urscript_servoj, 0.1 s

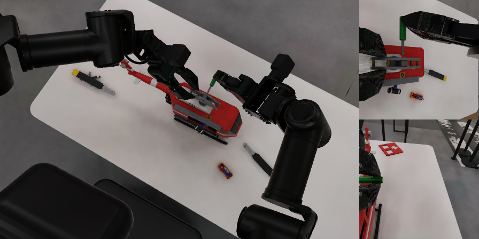R joints -49 -14 22 -52 -82 71 -12, 567 -26 205, 25 69 -68, 4 -71 -70, 12. L joints -63 36 -81 -80 33 20 -45, 495 16 189, 2 -67 -74, -100 -2 -1, 20. Camera 168 -121 1179, 23 13 -97, 49 -87 0
servoj([-0.8518, -0.2520, 0.3814, -0.9082, -1.4383, 1.2305, -0.2156]) # right
rq_move(224) # right
servoj([-1.1028, 0.6329, -1.4208, -1.3950, 0.5737, 0.3522, -0.7922]) # left
rq_move(200) # left

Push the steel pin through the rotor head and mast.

servoj([-0.8476, -0.2490, 0.3696, -0.9088, -1.4580, 1.2346, -0.2429]) # right
rq_move(255) # right
rq_move(255) # left
